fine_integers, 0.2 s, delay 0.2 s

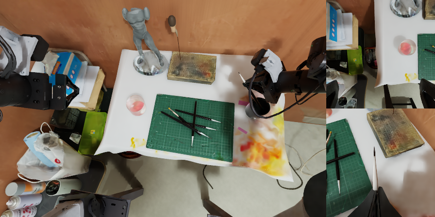R 433 -202 139, 28 66 -70, 91 -41 -2, 4. L 279 280 301, 48 0 -88, 0 -100 0, 98. Camera 133 -20 638, 35 12 -93, 15 -99 -8
43347,-20176,13913,-21442,-13832,-8887,363,27868,28036,30101,-30404,-30,-7752,9820

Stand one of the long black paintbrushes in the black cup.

42895,-21159,11431,-21511,-13791,-9008,0,27861,28030,30101,-30407,-28,-7751,9820
